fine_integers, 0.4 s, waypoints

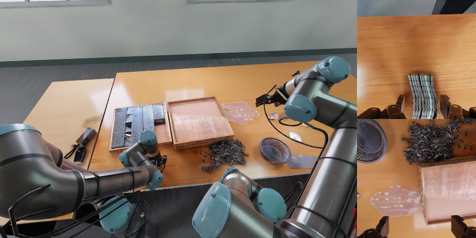R 375 -365 412, 46 4 -89, 0 100 4, 87. L 285 187 16, -1 -1 -100, -1 100 -1, 54. Camera -118 69 925, 64 -3 -76, -6 -100 -1
37535,-36504,41223,90,26677,613,8736,28508,18741,1557,197,-31348,82,5449

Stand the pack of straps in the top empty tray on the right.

37536,-36504,41224,90,26677,613,8738,28480,18791,1546,109,-31413,63,1403
